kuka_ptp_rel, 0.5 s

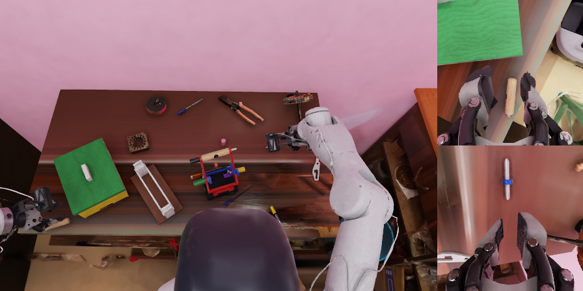R joints 24 -72 -68 -47 -37 -46 -14, 615 -273 67, 24 21 -95, 95 15 28, 18. L joints 53 8 -31 -76 75 -57 41, 325 532 112, 33 -55 -77, -91 -41 -10, 34. Camera 78 14 1111, 45 -2 -90, -1 -100 1

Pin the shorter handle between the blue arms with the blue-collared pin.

R: PTP_REL {A1 0.65, A2 -1.67, A3 -4.09, A4 0.01, A5 2.58, A6 0.93, A7 -1.89}
R: GRIP(17.1)
L: PTP_REL {A1 42.53, A2 -3.95, A3 -40.77, A4 11.91, A5 17.19, A6 0.03, A7 13.69}
L: GRIP(35.2)
